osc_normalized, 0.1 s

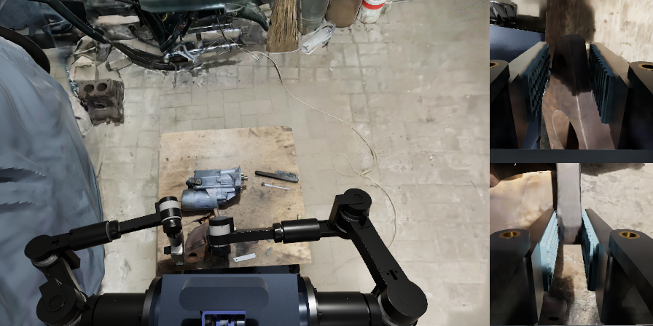R 286 74 124, 37 11 -92, 26 -97 -1, 15. L 165 232 86, -18 12 -98, 98 13 -17, 27. Camera 68 -48 1346, 37 1 -93, -1 -100 -2

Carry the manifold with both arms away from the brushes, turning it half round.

[-0.008, 0.009, -0.011, -0.004, 0.001, -0.022, 1.00, 0.007, 0.020, -0.012, 0.003, 0.002, -0.022, 1.00]
